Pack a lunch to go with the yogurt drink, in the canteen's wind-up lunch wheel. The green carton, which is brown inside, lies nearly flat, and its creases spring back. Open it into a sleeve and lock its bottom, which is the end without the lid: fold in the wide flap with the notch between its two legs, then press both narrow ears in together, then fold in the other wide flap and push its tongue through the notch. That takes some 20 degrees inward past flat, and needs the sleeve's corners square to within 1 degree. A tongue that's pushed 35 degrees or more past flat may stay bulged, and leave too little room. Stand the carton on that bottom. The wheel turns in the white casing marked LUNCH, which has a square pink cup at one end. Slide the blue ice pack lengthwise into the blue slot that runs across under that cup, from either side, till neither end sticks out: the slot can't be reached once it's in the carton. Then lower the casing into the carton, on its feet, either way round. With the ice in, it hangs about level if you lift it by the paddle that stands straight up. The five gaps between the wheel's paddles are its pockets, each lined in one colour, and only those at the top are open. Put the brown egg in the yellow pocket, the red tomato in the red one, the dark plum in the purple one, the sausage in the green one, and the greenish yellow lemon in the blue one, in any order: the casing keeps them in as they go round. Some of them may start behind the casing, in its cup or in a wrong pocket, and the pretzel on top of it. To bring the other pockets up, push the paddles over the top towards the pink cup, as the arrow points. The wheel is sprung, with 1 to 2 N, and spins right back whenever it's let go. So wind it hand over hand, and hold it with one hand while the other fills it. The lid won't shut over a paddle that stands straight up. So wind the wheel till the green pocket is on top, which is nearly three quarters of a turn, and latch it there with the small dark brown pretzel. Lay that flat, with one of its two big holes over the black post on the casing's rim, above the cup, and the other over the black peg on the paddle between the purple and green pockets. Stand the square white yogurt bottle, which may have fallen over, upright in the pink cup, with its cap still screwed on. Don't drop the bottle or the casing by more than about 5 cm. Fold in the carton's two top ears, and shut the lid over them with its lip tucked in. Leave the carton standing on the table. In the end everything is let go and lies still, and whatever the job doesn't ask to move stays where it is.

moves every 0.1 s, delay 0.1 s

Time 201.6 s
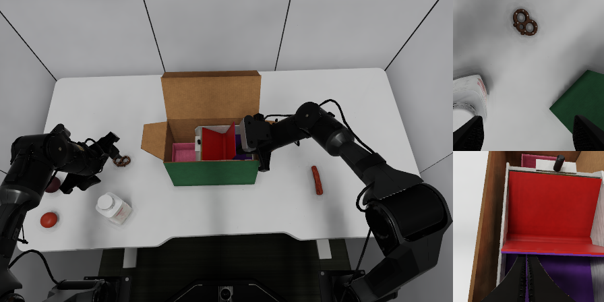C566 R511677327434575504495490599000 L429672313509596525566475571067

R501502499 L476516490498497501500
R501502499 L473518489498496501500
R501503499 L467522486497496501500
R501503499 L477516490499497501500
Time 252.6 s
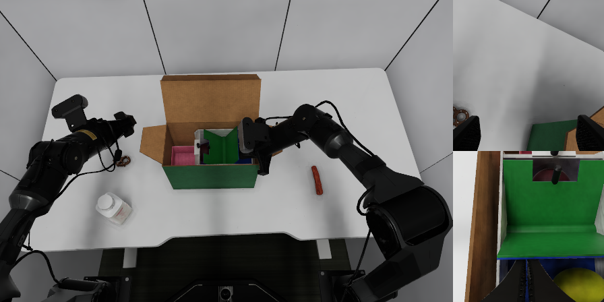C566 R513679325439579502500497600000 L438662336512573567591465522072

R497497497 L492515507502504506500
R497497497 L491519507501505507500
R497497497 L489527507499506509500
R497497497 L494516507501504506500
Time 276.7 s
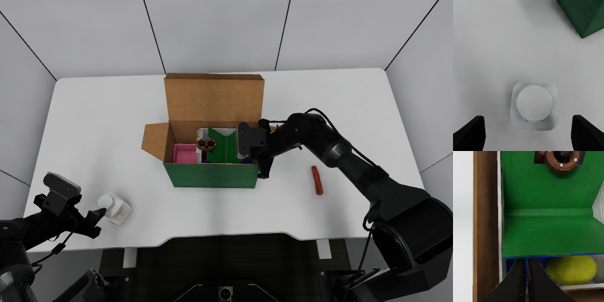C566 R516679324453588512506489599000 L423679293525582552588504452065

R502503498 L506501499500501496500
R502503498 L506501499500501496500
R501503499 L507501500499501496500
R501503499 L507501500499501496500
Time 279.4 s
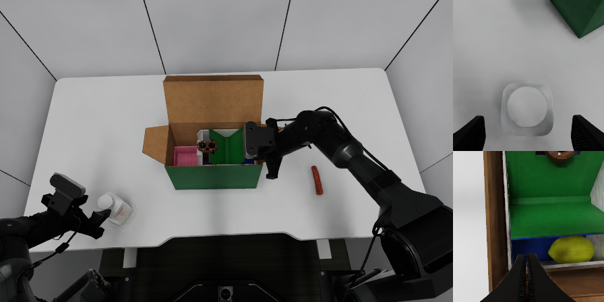C566 R523673321456589510504491599000 L424684294530581550585501448065

R511461488507512505500 L505513508
R510462487508514506500 L506513508
R512462488509516507500 L506513508
R515462487510518508500 L506513509
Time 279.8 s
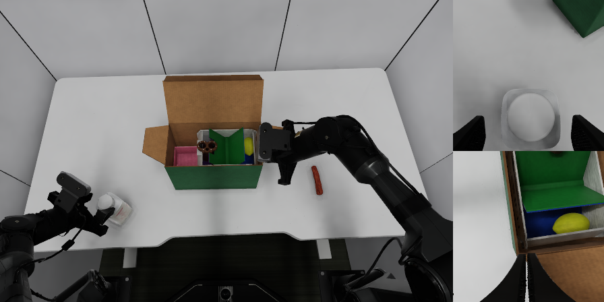C566 R529665315457588520517486598000 L425688297531581550584501446065

R512466490509516507500 L505511507
R516475493507518507500 L504507505
R522483494506521507500 L503504502
R525497499501523506540 L502502501
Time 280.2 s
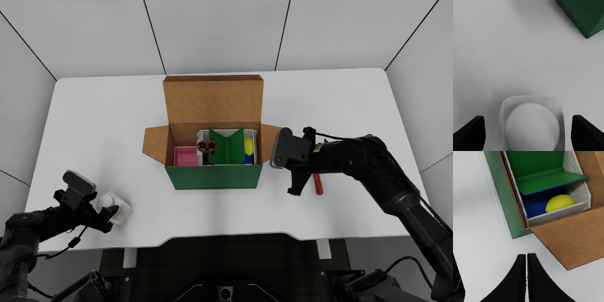C566 R537659310459585533536482592000 L426691299531581550585500447065

R524507505498524504540 L502502500
R522515510495524503534 L502502500500501499465
R520519512494524503514 L502502500500501499465
R519521514494524503500 L502501500500500499479
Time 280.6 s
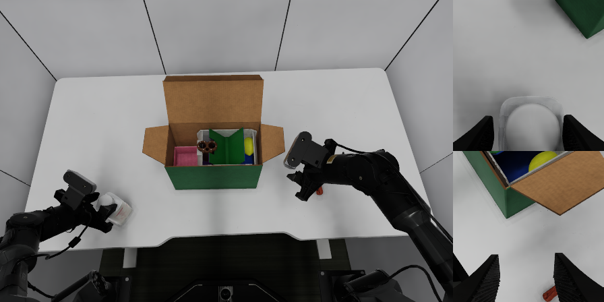C566 R546666310469588536559488580045 L426691299531581549584501446039

R519523515493524502500 L502501500500500499492
R519525515493524502500 L502487499500499499492
R520525516493524502500 L502472499500499499492
R519525516494523502500 L503460500501499500490
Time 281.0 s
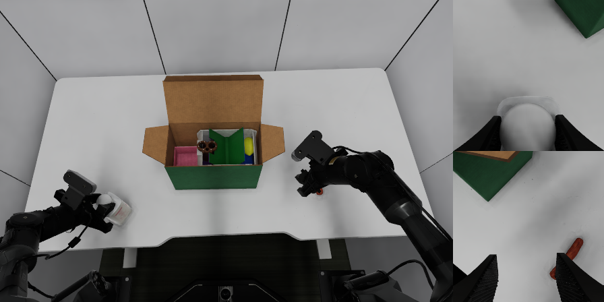C566 R555677312479593532578496563045 L426689298531581549584500446039

R518524516494522501500 L503453501503500501490
R511515514497516501500 L503465500
R509512513498514501500 L505464500505499503490
R509512513499514501500 L506460501508498506490
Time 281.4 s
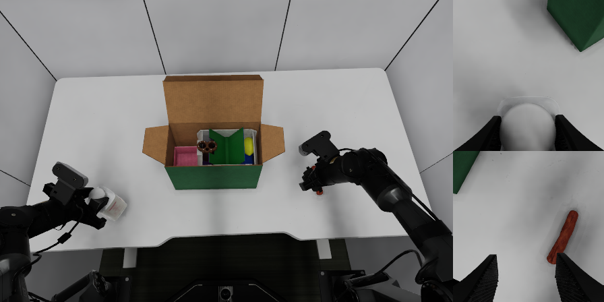C566 R561685313487596526589499547045 L427677298529581551585503447039

R511515514498516501500 L506453502511498508490
R507509513499512502500 L504465502509498505490
R507509513499512502500 L504465502508497503490
R508512514499513501500 L505460502509497503490
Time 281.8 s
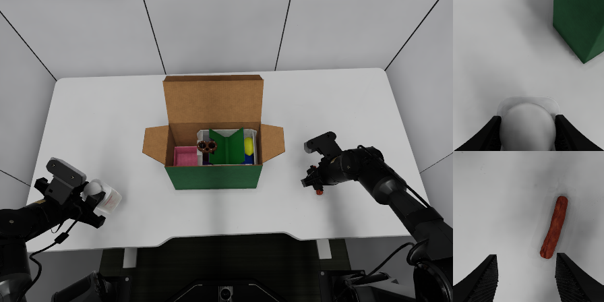C566 R565691314492597522594500534045 L428667299523578558585513449039

R511515515499515501500 L505451503511496504490
R507509514500511501500 L503462503509497503490
R507510514500512501500 L503462502509496501490
R509513514500513501500 L504458502509496500490
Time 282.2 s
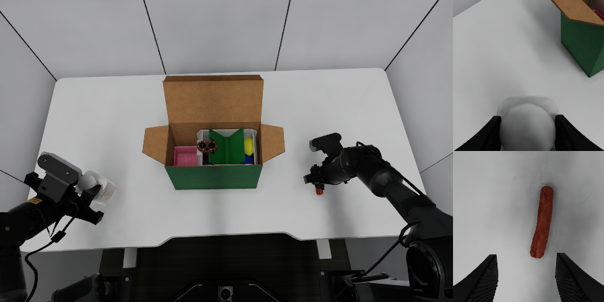C566 R570697315496598518598500522045 L429655299518574565586520453039

R512516516499516500500 L505450502511495500490
R507510515501512501500 L503461502509496500490
R501502514503507501500 L503461502509495499490
R497496515505503502500 L503456502510495498490
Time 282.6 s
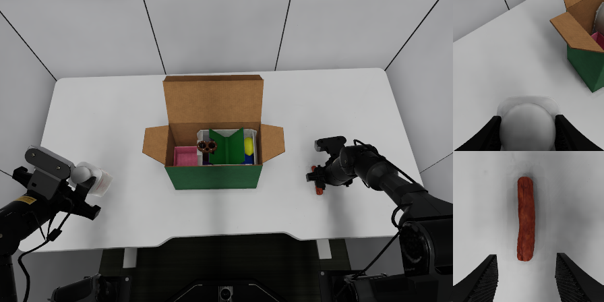C566 R574703316499599513600499509045 L430644300515570570588523458039

R496495514504501502500 L504448502511494497490
R496495514504501501500 L502459502510496497490
R495495513504501501500 L504459502510496496490
R495494514504501502500 L507456502510497495490
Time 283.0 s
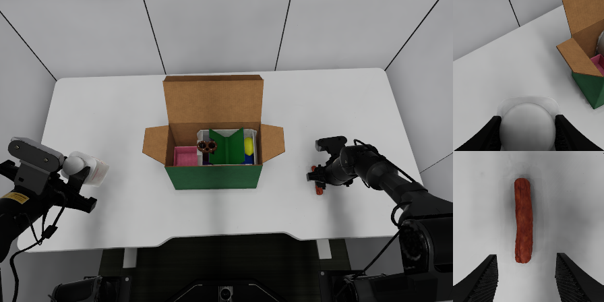C566 R574703316500599513600499509045 L432633301514564575590524463039

R495494514504501502500 L511447503511497493490
R495494514505501502500 L506459503510497495490
R494493514505501502500 L515468506505501494490
R494493514505501502500 L526474510502505493490
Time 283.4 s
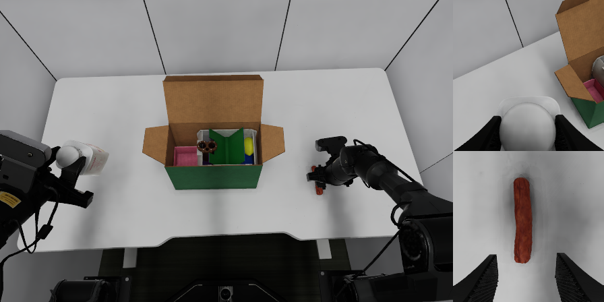C566 R574703316500599513600499509045 L435622301516558580591522466039

R494493513504501502500 L533473512501507491490
R494493513504501502500 L536478514499506491490
R494493514505501502500 L539484514497506492490
R494493514505501502500 L542488514496506492490
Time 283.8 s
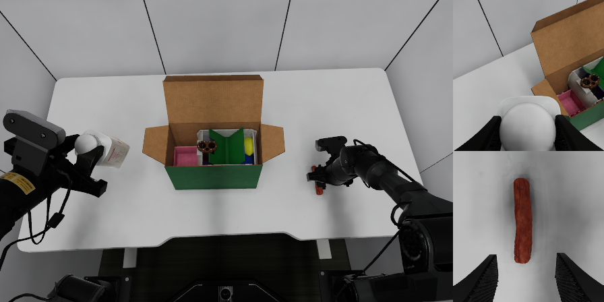C566 R574703316500599513600499509045 L448618304528561574589512456039

R494493513504501502500 L528489510499503494490
R494493514504501502500 L527494510498501495490
R494493514505501502500 L531499512496500496490
R495493513505501502500 L536501513494499495490
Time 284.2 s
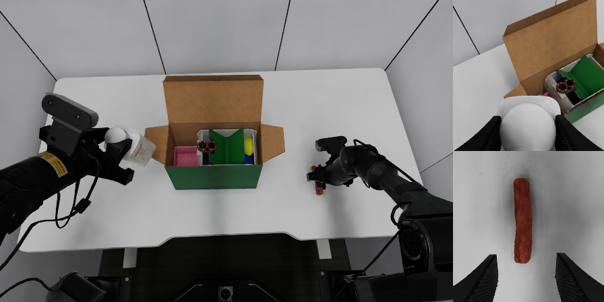C566 R574703316500599513600499509045 L459620308533566567588505452039

R494493513504501502500 L532511513493496497490
R494493514505501502500 L526520511492494499490
R494493514505501502500 L520524510492492500490
R495493514505501502500 L516526515492489501490
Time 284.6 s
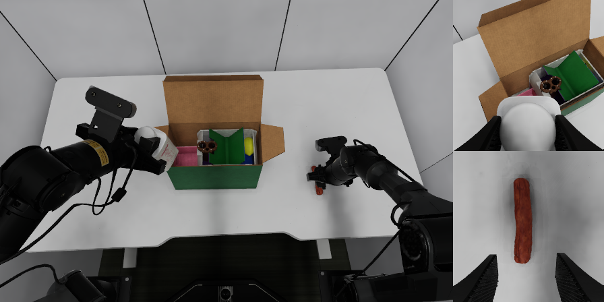C566 R574703316500599513600499509045 L468628311529574560590500456039

R494493514505501502500 L514528521492487502490
R494493514504501502500 L511522521494488502490
R494493514504501502500 L509513527498486500490
R494493513505501502500 L508503531501485499490
